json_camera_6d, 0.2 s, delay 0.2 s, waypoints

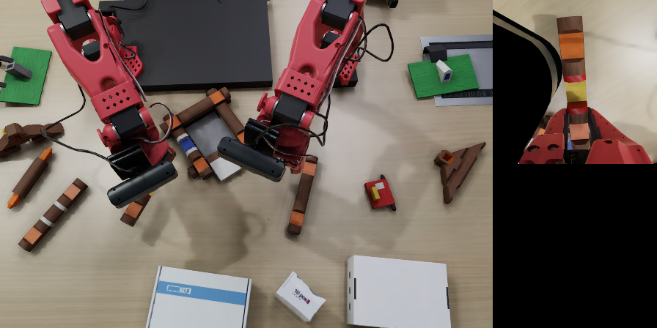R -134 12 631, -1 35 94, -86 -48 18, 20. L 55 0 618, 1 36 93, -89 -42 17, 29. Camera 641, -1 -36 -93
{"right": {"position": [-0.134, 0.012, 0.631], "rotation": [-0.512, 0.802, -0.306, -0.859, -0.482, 0.175], "gripper": 0.020}, "left": {"position": [0.055, 0.000, 0.618], "rotation": [-0.457, 0.833, -0.313, -0.889, -0.422, 0.175], "gripper": 0.029}}

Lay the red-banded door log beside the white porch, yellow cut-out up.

{"right": {"position": [-0.114, 0.010, 0.627], "rotation": [-0.555, 0.775, -0.301, -0.832, -0.519, 0.196], "gripper": 0.007}, "left": {"position": [0.082, 0.003, 0.616], "rotation": [-0.396, 0.860, -0.322, -0.918, -0.366, 0.153], "gripper": 0.029}}
